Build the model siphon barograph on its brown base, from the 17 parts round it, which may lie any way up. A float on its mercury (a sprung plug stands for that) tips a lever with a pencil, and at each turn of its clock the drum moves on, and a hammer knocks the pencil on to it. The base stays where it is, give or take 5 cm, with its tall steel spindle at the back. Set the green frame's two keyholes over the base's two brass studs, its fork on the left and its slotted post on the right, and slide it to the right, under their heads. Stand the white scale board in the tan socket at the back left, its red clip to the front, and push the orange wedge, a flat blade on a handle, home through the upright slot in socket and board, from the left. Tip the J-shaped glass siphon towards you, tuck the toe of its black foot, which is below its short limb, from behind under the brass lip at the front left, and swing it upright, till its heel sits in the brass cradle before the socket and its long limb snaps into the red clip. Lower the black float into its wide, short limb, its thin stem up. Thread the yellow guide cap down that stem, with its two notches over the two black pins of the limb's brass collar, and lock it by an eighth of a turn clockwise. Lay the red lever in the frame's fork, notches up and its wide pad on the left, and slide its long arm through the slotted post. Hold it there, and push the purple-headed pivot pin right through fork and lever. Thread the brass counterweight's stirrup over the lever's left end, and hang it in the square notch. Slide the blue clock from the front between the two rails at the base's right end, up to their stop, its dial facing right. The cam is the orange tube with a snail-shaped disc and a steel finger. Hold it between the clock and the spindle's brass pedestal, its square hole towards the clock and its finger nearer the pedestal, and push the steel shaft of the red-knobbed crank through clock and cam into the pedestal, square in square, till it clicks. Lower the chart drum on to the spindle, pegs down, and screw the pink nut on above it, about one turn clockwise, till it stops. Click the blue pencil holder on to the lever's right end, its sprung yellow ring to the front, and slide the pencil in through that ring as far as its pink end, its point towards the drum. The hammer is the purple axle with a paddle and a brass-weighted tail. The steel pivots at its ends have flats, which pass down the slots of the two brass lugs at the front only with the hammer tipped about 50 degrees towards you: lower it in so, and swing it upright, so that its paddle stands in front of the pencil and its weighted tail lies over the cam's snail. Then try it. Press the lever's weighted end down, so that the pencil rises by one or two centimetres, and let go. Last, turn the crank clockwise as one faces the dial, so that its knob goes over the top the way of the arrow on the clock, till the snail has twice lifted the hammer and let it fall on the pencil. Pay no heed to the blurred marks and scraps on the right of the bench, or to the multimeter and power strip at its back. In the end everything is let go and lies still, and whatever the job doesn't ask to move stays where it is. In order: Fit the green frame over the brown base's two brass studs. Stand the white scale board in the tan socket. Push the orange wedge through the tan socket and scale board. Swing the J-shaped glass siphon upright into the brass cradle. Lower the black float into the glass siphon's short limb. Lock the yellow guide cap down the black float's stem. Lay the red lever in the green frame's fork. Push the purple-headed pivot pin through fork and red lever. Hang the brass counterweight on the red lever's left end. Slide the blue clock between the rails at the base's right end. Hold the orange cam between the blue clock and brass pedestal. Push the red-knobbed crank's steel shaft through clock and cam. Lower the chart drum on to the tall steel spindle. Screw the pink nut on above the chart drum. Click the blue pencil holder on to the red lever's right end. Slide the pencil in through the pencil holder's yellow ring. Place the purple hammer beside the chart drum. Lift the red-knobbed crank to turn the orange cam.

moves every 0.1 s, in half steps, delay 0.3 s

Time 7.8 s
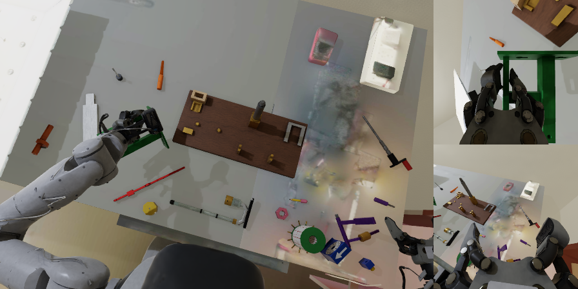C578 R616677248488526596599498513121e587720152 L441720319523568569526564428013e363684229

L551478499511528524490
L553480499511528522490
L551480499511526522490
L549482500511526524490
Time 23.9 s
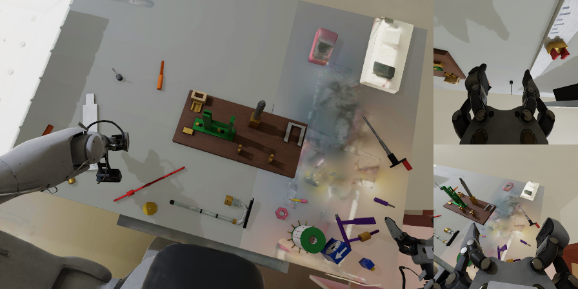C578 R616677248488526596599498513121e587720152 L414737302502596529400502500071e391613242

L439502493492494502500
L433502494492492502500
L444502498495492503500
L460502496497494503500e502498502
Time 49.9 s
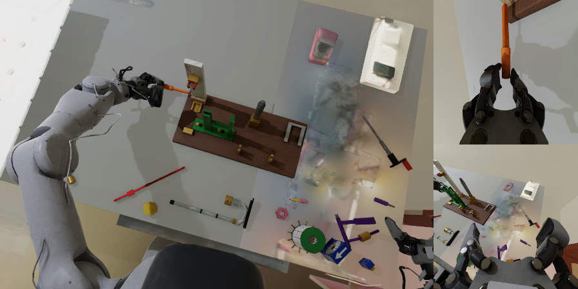C578 R616677248488526596599498513121e587720152 L450749358565563542479568430017e406655273

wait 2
L503502497
L504504499502500502490
L510502498
L513502493
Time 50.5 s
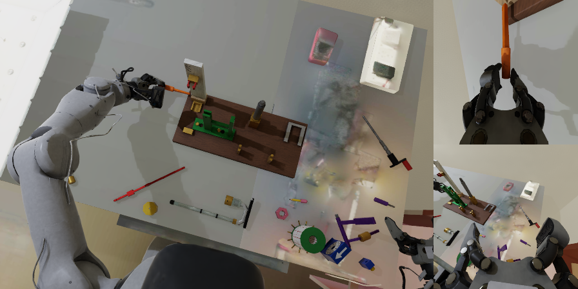C578 R616677248488526596599498513121e587720152 L450749358565563542479568430017e407655273

L509500496
L509498496
L512498497
L514498497
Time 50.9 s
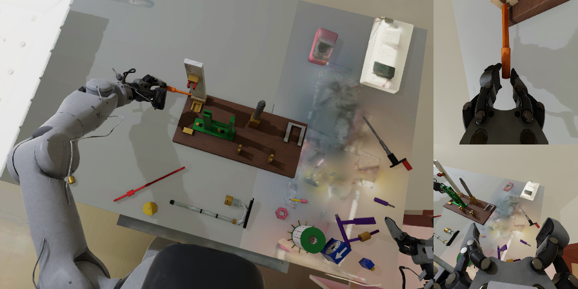C578 R616677248488526596599498513121e587720152 L452750357565563543478569431017e407655273

L514498497
L512498497
L506498499
hold
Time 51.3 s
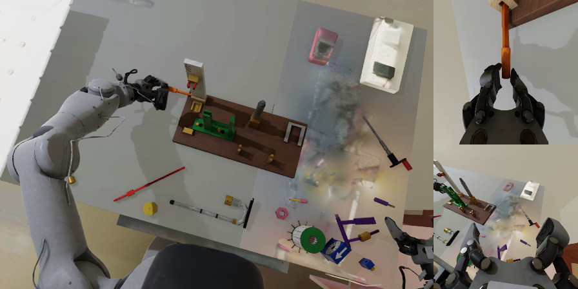C578 R616677248488526596599498513121e587720152 L453750357564564543478569431017e407654273

hold
L505498497
L509498496
L510498498
L510498498
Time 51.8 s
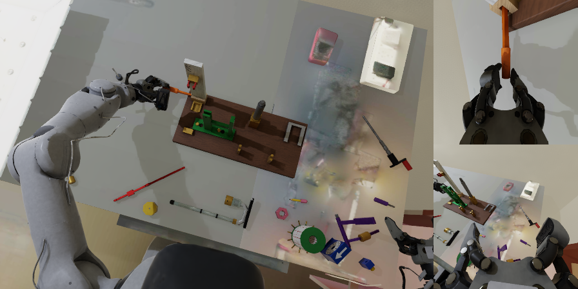C578 R616677248488526596599498513121e587720152 L454750356565563543478569431017e408654273

L509498496
L507498496
L509500496
L510500498
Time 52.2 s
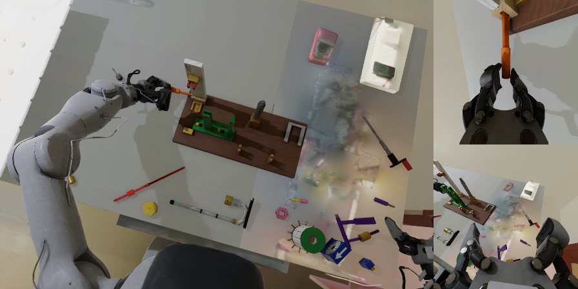C578 R616677248488526596599498513121e587720152 L456750356565563543478569431017e408653273

L508500498
hold
hold
hold
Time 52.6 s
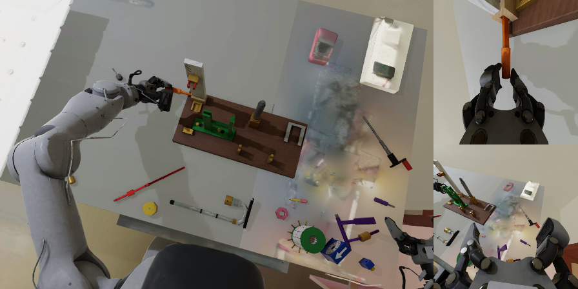C578 R616677248488526596599498513121e587720152 L457750356565563543478569431017e408653273

L509498496
L519498494
L515498495
L514498497
L514498497
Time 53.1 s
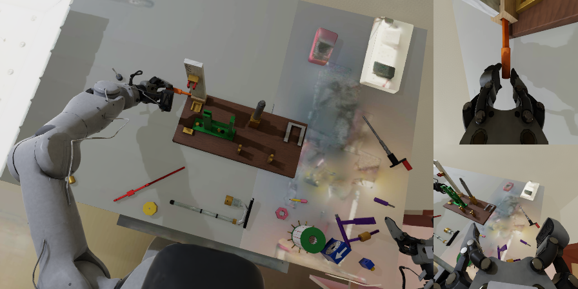C578 R616677248488526596599498513121e587720152 L458750355564564543478569431017e409653273

L515498495
L510498498
L508500498
L510500498
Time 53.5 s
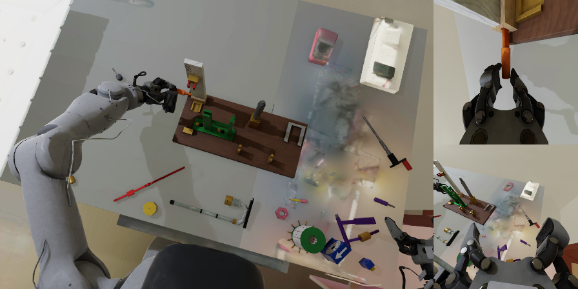C578 R616677248488526596599498513121e587720152 L461749354565564542478569431017e410652273

L511500495
L511498495
L510498498
L506498499
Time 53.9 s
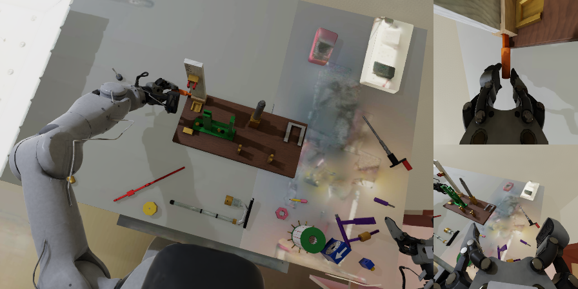C578 R616677248488526596599498513121e587720152 L463750354565563542478569431017e410652273

L504498499
hold
hold
L506500499
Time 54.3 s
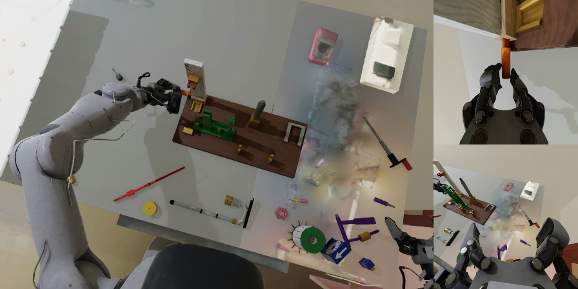C578 R616677248488526596599498513121e587720152 L464749353565563542478569431017e411651273

L511500495
L513500495
L513500495
L513500495
L511500495
L509500496
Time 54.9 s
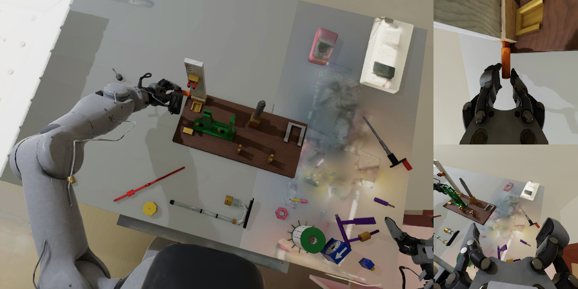C578 R616677248488526596599498513121e587720152 L465749353564563543478569431017e411651273

L509500496
L509500496
L505500497
L505500497
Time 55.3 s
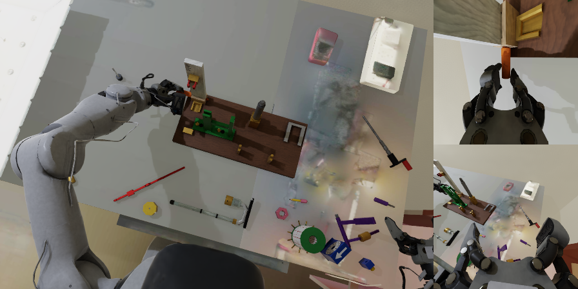C578 R616677248488526596599498513121e587720152 L467749352565563543478569431017e412650273

L505500497
L505500497
L505500497
L505500497
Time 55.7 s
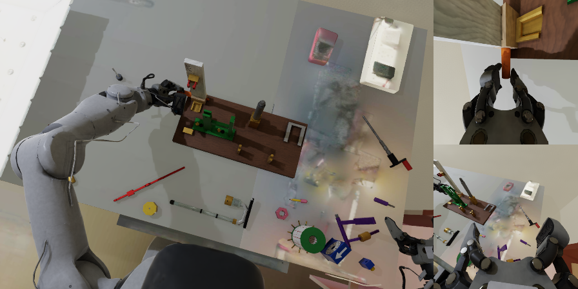C578 R616677248488526596599498513121e587720152 L467749352564563543478569431017e412650273

L505500497
L503500497
L503500497
L503500497
L503500497
L505500497
L503500497
L503500497500500500514
L503500497500500500510
L503502497500500500507
L495500505
L495500505
L493500506
L493500506
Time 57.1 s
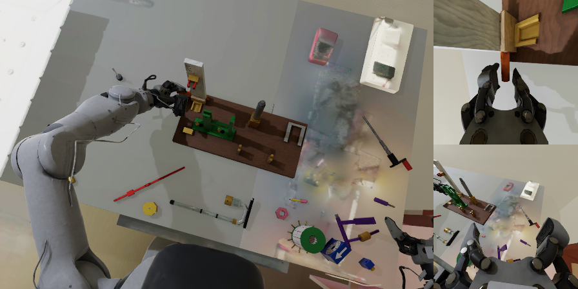C578 R616677248488526596599498513121e587720152 L469749351565563542478569431026e412650273

L493500506
L493500506
L493500506
L493500504
L495500503
L496500501
L496500501
L496502501
L496502501
L496500501
hold
L496500501
L496502501
L496502501
hold
L479484488
L462466477
L472466457495500503515
L495476438491500506515
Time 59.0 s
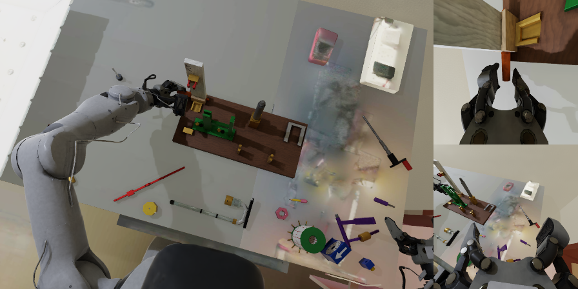C578 R616677248488526596599498513121e587720152 L468749351565563543478569431026e412649273

L506482433490500508510
L510486432490498508512
L513490430490498508510e479464478
L517492427488500509506e479468478
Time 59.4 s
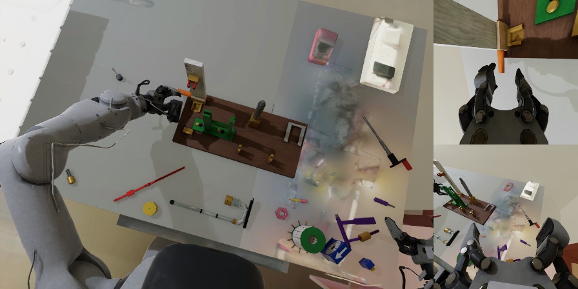C578 R616677248488526596599498513121e587720152 L465743342562567540477565428040e407640269

L515490456493500504500
L517488457493500504500
L516492441488498509500
L523492427486498511500
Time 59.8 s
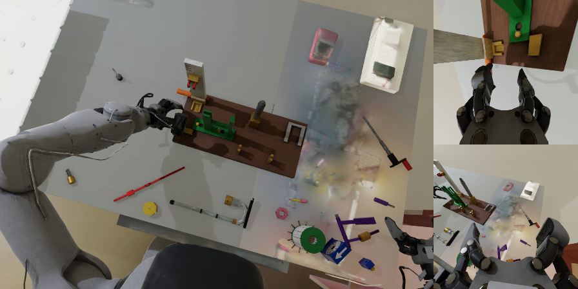C578 R616677248488526596599498513121e587720152 L467742328557574535474558423049e404632265

L515494456491500506500
L517494455491502506500e496488491
L518494441488498511500
L527490427486498509500
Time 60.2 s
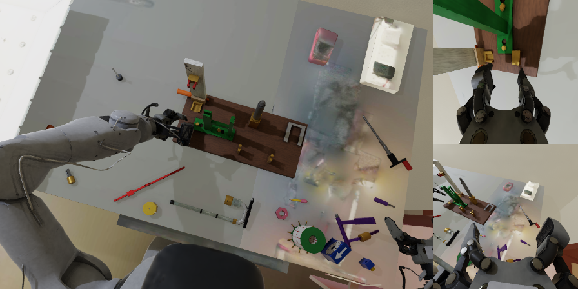C578 R616677248488526596599498513121e587720152 L470741317552580530472550418049e405627263

L517492457493502506500
L517494457491502506500
L518496441486498509500
L527494427486500511500
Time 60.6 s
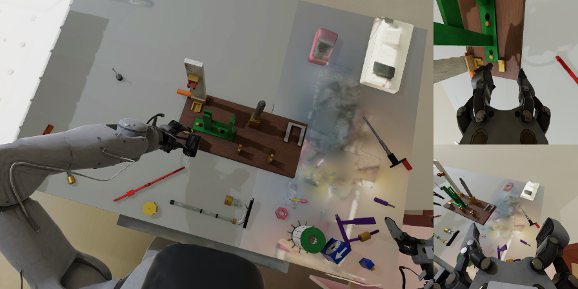C578 R616677248488526596599498513121e587720152 L473740306547585524471541414049e406623261

L525494429486500511500e509488496
L525492427486500511500e507492496
L525492429486500509500
L525494427484500512500
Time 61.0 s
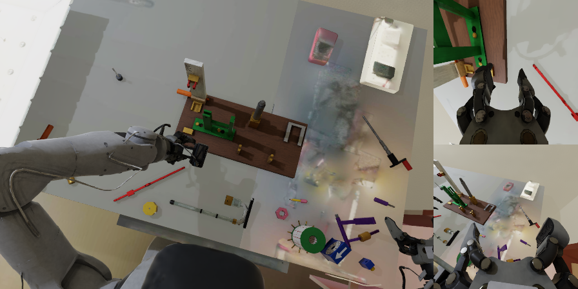C578 R616677248488526596599498513121e587720152 L476739294540590517469530410050e409620259

L524494429486500511500
L525494429486500511500
L515496456491500506500e511500504
L517496457493502506500e507504505
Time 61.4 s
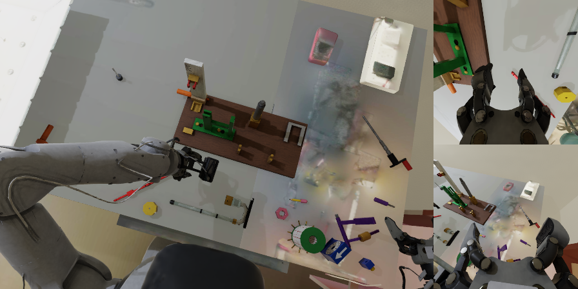C578 R616677248488526596599498513121e587720152 L481738280532594507469517406050e412618259

L518498441490500508500
L525498425486500509500
L515498454491500506500
L515498456493502506500
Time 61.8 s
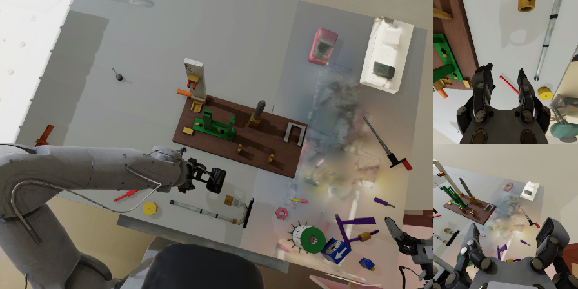C578 R616677248488526596599498513121e587720152 L484737269526596500470508405050e416617259

L517500445492500508500
L518500441491502506500e522508507
L514500452493500506500e514510509
L508500472
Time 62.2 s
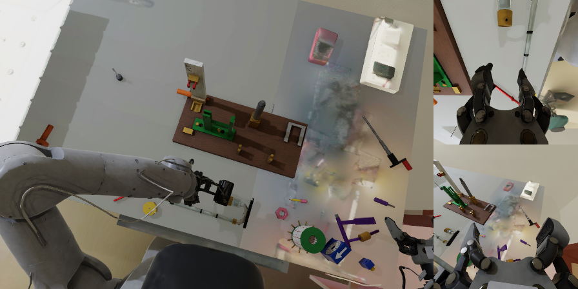C578 R616677248488526596599498513121e587720152 L488737258521597493470500404050e421616259

L507508478497502503500
L508512480
L508512480
L507510484498500500500
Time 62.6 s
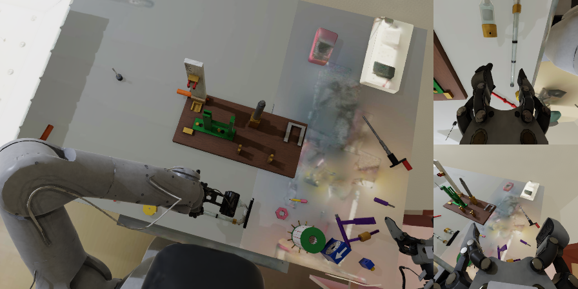C578 R616677248488526596599498513121e587720152 L490737250518598489471495405050e425617260

L505508485
L506508489
L506506489498500502500
L504506489
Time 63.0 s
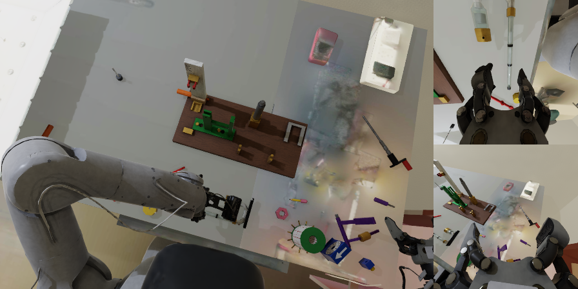C578 R616677248488526596599498513121e587720152 L491739247517598488471493405050e428619261

L504506491
L505506493
L503502495
hold
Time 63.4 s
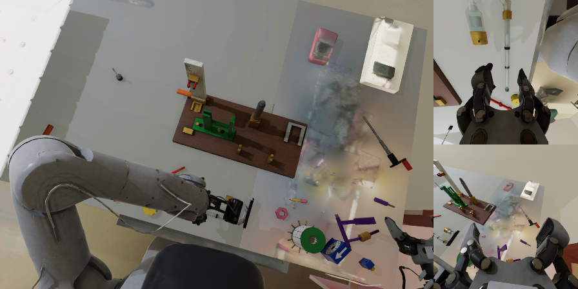C578 R616677248488526596599498513121e587720152 L492741245516598487471492405050e430619262

hold
hold
L505522495500500500482
L506542490500500500482
L502546489500500500488
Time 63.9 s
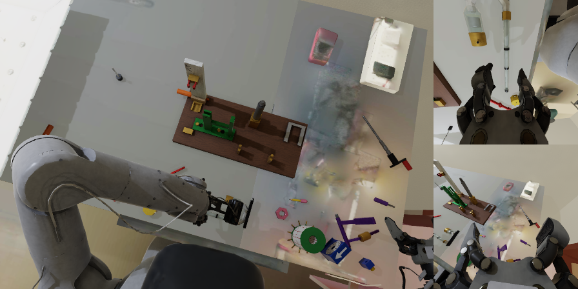C578 R616677248488526596599498513121e587720152 L492741245516598487471492405050e431620262

L499530494
L500524498
L502524500
L500522500
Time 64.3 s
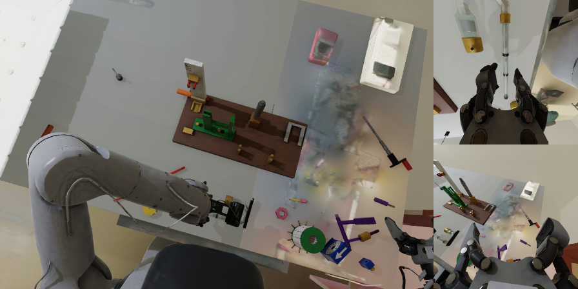C578 R616677248488526596599498513121e587720152 L494747243517598487471492405032e435624265

L500518500e503522512
L500516500e500520510
L502512498
L502510500
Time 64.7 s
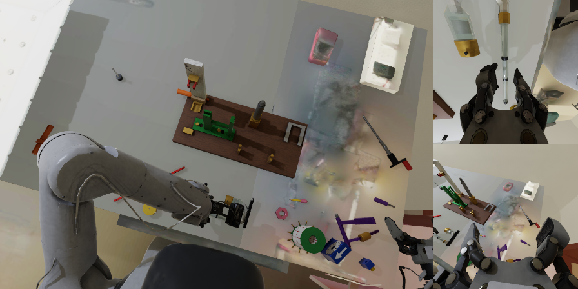C578 R616677248488526596599498513121e587720152 L494752242516598487471492405032e438627266

L502512502
L502514502
L500510502
L498504500500500502468
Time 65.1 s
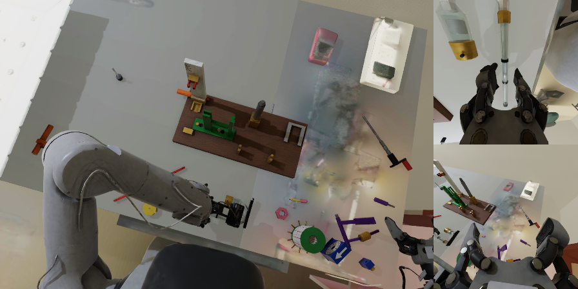C578 R616677248488526596599498513121e587720152 L494754242516598487471492405032e438630267

L498502502500500502468
L498502502500500500481
L498502502500500500488
L498502502500500500488
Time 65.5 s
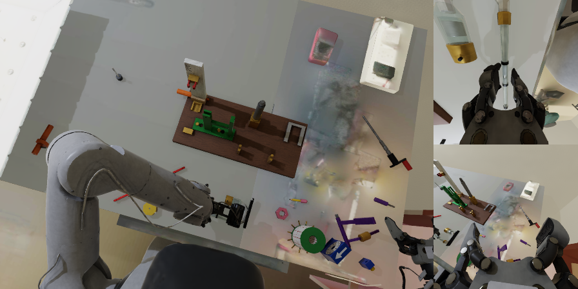C578 R616677248488526596599498513121e587720152 L495755242516598487471492405017e439631268

L498502502502500500488
hold
hold
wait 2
L498474502498498500490
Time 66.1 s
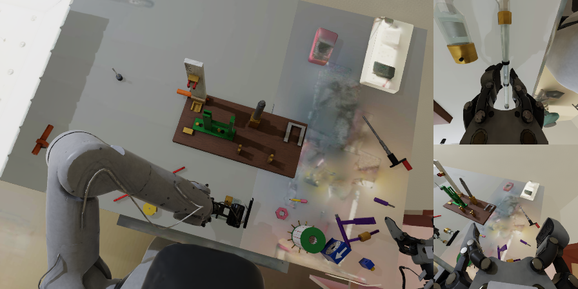C578 R616677248488526596599498513121e587720152 L495755242516598487471492405013e439630268

L497446503
L485434507487490497490
L472438510475480497490
L459450519471474498490e393502499
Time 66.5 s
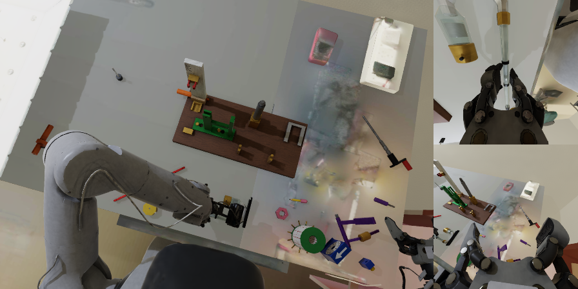C578 R616677248488526596599498513121e587720152 L494752242515598486472491404013e436629267

L457458520473476498495e395512496
L455464520471474498500
L457466518469474501500
L500500500500500500500
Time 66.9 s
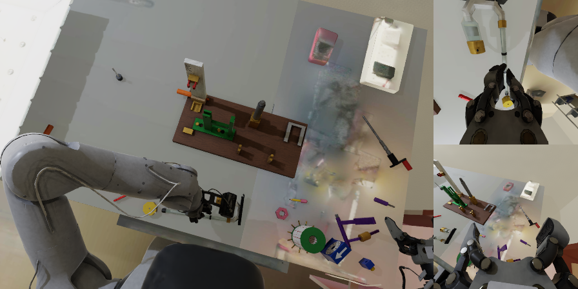C578 R616677248488526596599498513121e587720152 L488740243519594471483474405000e420625265

L500500500500500500500
L491490488490498500500
L492498510496494501500
L499500504
